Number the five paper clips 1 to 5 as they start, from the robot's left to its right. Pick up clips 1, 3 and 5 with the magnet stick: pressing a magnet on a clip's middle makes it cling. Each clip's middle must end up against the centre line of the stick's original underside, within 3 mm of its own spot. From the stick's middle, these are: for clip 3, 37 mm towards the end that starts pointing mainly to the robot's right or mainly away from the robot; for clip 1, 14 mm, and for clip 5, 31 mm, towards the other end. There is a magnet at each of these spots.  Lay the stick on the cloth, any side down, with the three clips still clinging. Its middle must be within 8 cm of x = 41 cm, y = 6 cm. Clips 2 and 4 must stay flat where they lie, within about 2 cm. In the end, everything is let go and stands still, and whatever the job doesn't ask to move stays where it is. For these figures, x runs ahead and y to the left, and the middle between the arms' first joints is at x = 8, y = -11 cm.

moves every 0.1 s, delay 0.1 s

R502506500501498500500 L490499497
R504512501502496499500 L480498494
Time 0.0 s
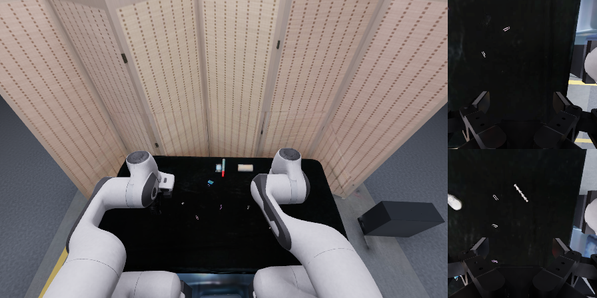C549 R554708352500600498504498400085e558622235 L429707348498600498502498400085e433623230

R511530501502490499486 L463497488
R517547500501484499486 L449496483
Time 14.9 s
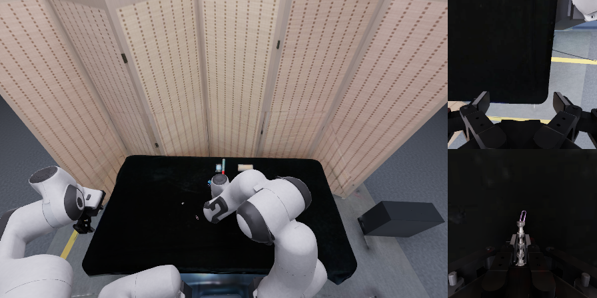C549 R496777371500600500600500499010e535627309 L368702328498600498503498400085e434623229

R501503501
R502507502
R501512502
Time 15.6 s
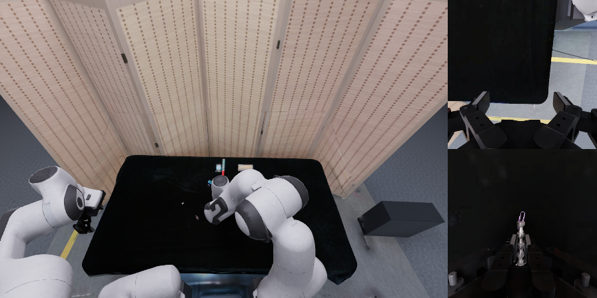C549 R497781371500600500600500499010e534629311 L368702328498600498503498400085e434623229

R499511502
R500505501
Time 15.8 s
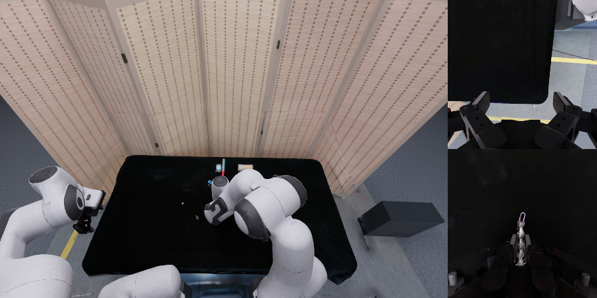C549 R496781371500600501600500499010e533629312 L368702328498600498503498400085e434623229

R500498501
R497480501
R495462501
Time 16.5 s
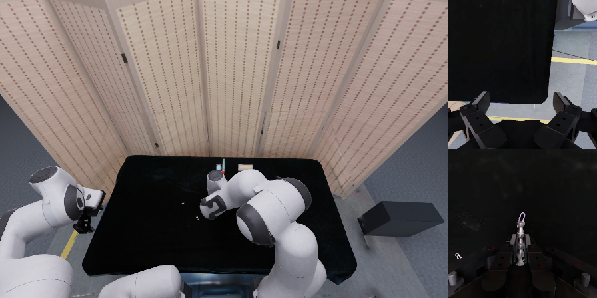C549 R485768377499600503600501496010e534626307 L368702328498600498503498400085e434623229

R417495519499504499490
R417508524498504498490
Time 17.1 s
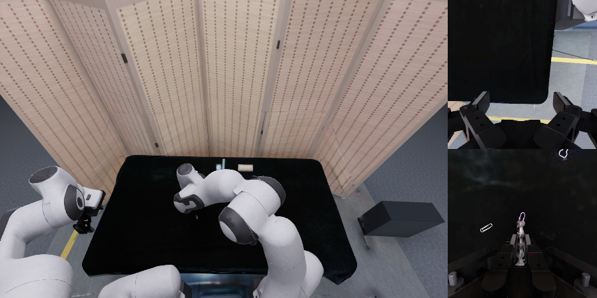C549 R452768384499600505600501492010e520637313 L368702328498600498503498400085e434623229

R479510511497501499490
R489504507
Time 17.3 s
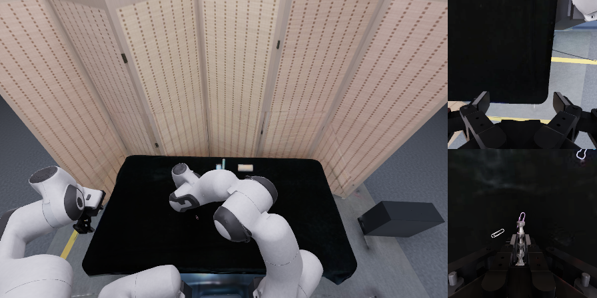C549 R448771386499600505600501492010e517640315 L368702328498600498503498400085e434623229

R495500503
R498498500
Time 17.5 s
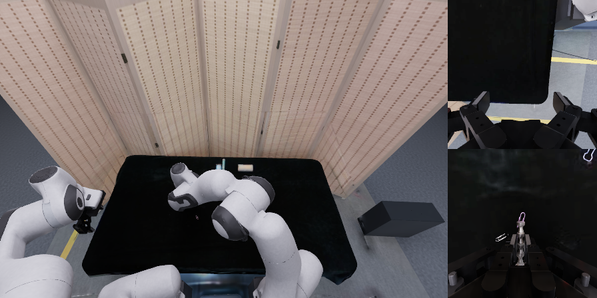C549 R447771387499600505600501491010e516641316 L368702328498600498503498400085e434623229

R499498499
R499499499
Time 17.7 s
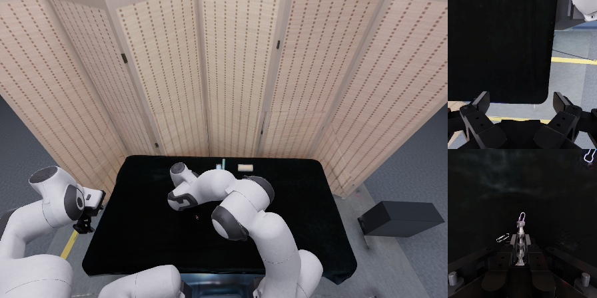C549 R447771387499600505600501491010e516642316 L368702328498600498503498400085e434623229

R499499498
R499499498
R499499498
R499499498
R499499498
hold
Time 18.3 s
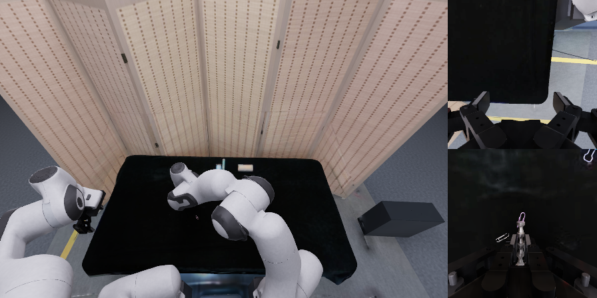C549 R447771386500600504600500491010e516642316 L368702328498600498503498400085e434623229

hold
hold
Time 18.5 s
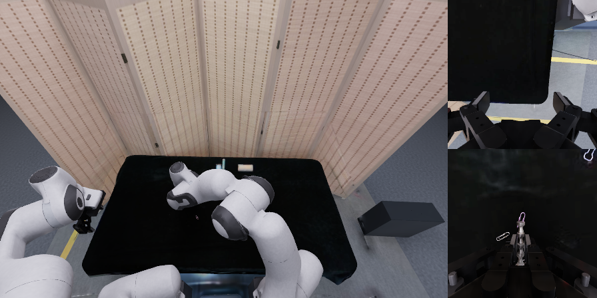C549 R446771386500600503600500491010e516642316 L368702328498600498503498400085e434623229

hold
hold
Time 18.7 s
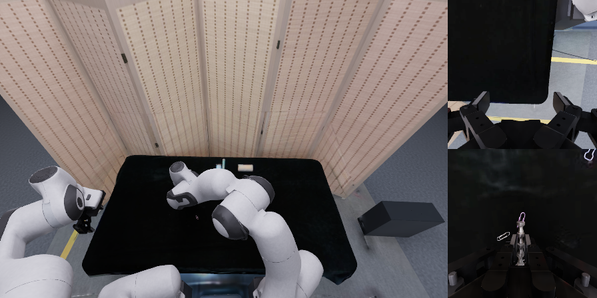C549 R446771387500600502600500491010e516642317 L368702328498600498503498400085e434623229

hold
hold
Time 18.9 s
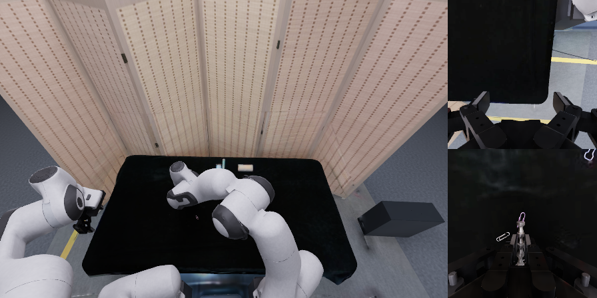C549 R446771386500600502600500491010e516642317 L368702328498600498503498400085e434623229

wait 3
R493502505
R485504509
R479508513
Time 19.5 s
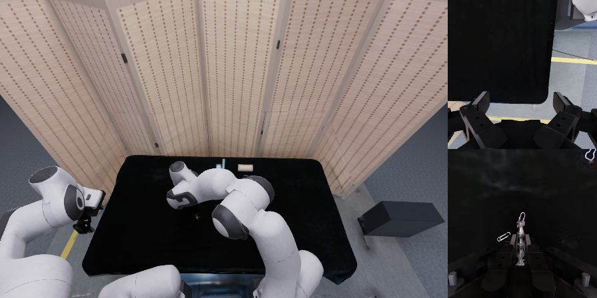C549 R445771387500600502600500491010e516643318 L368702328498600498503498400085e434623229

R475512515
R477515513
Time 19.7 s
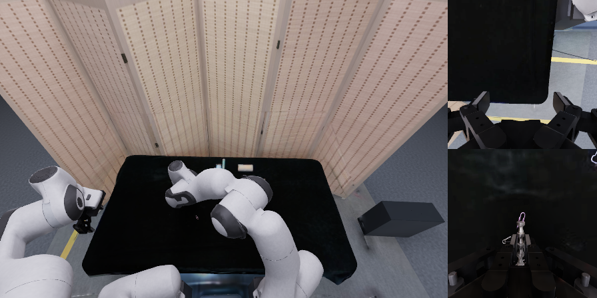C549 R442772389500600502600501491010e514645319 L368702328498600498503498400085e434623229

R480516511
R488515505
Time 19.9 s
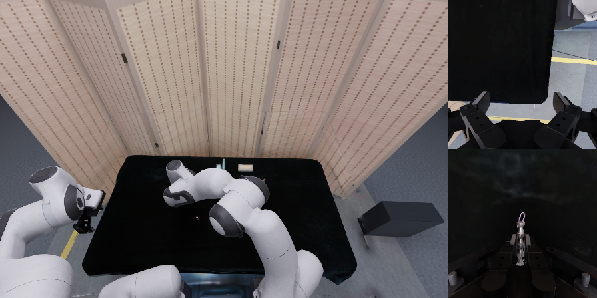C549 R440774390499600502600501492010e513648320 L368702328498600498503498400085e434623229

R495512501
R498508499
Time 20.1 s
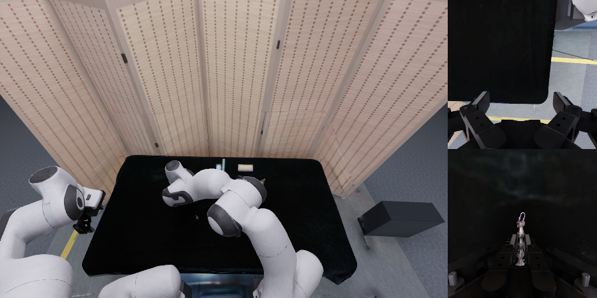C549 R439776391500600501600501492010e512650321 L368702328498600498503498400085e434623229

R499503500
R498500501
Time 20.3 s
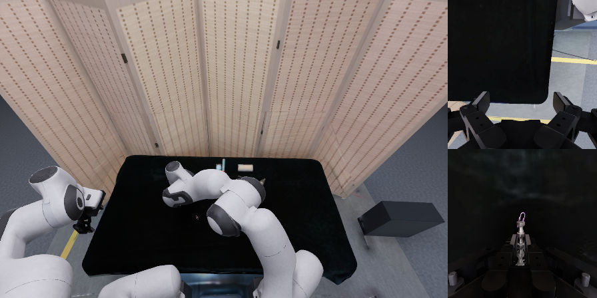C549 R439777390500600501600500492010e512651321 L368702328498600498503498400085e434623229

R497499501
R498499501
R498500501
R498500501
R498500501
R498500501
R498500501
hold
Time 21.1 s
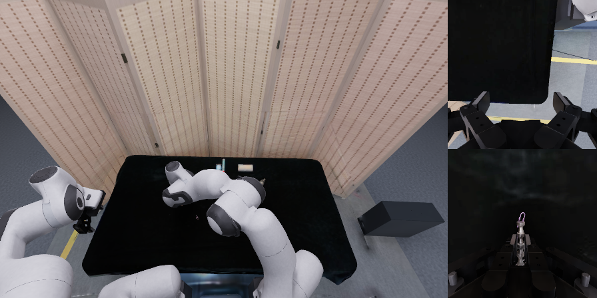C549 R439777390500600501600500491010e511651321 L368702328498600498503498400085e434623229

hold
hold
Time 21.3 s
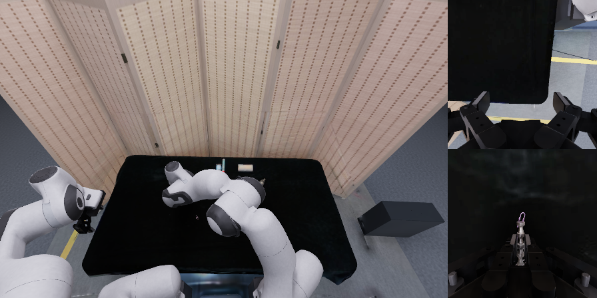C549 R438777390500600501600500491010e511651321 L368702328498600498503498400085e434623229

R501501502
R501501503
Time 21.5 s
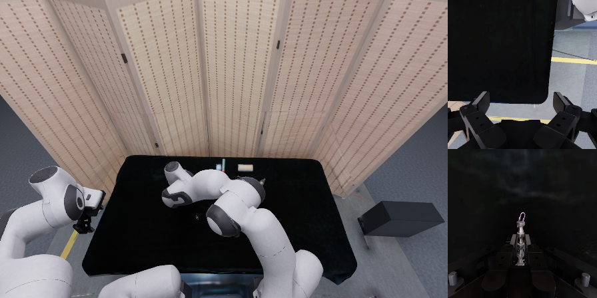C549 R438777390500600501600500491010e511651321 L368702328498600498503498400085e434623229

R501501502
R501501502
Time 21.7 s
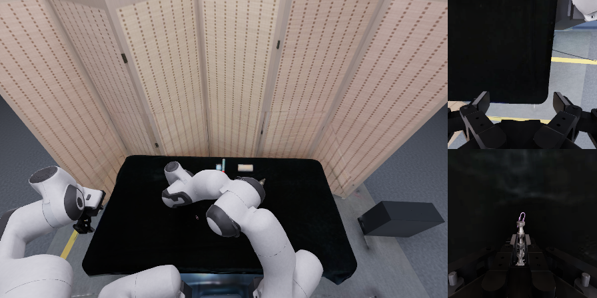C549 R438777390500600502600500491010e511651321 L368702328498600498503498400085e434623229

hold
hold
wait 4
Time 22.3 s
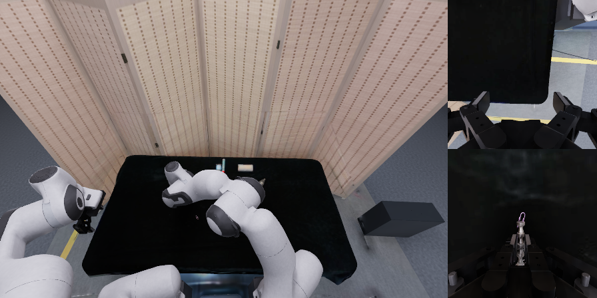C549 R438777391500600502600500491010e511651321 L368702328498600498503498400085e434623229

R500503500
R499507501
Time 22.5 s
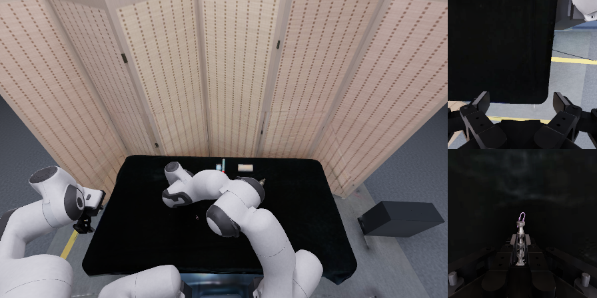C549 R438777391500600502600500491010e511651321 L368702328498600498503498400085e434623229

R499512501
R499515501
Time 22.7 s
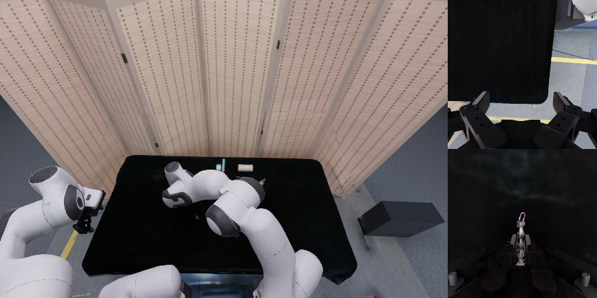C549 R438778391500600502600500491010e511652321 L368702328498600498503498400085e434623229

R499515502
R498514502
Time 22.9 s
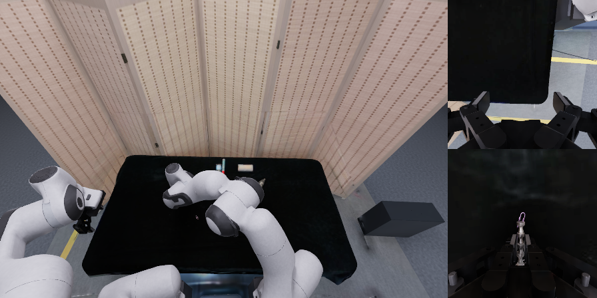C549 R438781391500600502600500491010e510653322 L368702328498600498503498400085e434623229

R498510502
R499511501
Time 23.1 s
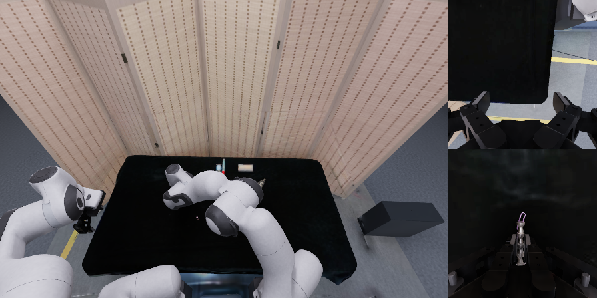C549 R438781391500600502600500491010e510653322 L368702328498600498503498400085e434623229

R499503501
R500496501
R502479493
R504462486
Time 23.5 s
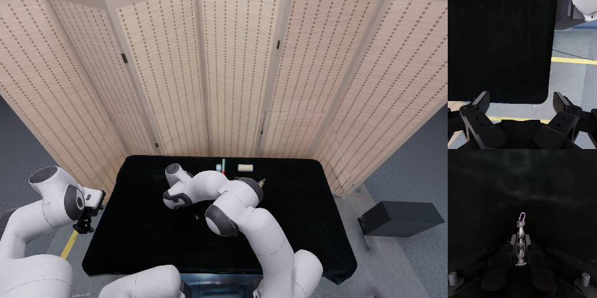C549 R438781391500600503600501491010e510653322 L368702328498600498503498400085e434623229

R511461464
R520466443
